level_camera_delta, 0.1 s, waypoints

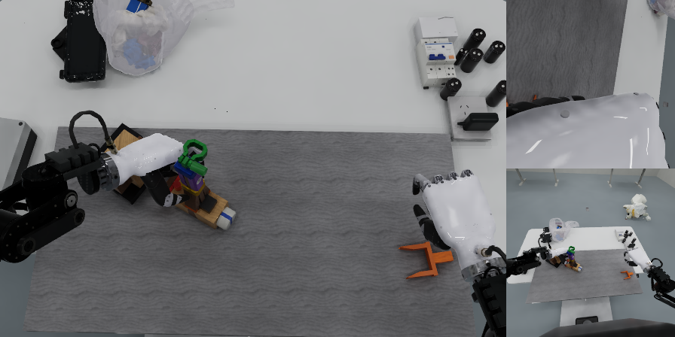R 259 781 248, -49 77 41, -16 -54 83, 17, tips -55 117 183, -63 160 203, -63 120 151, -83 124 141, -103 129 132. L -103 834 291, 66 65 -38, 51 -1 86, 37, tips 36 110 188, 38 183 198, 43 127 147, 64 131 139, 85 135 132. Camera 977, 0 93 36, 100 0 0

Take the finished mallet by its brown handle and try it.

R500500500500500501503t500500500i500500500m500500500 L495490505499500499506t500501500i500499500m500500500
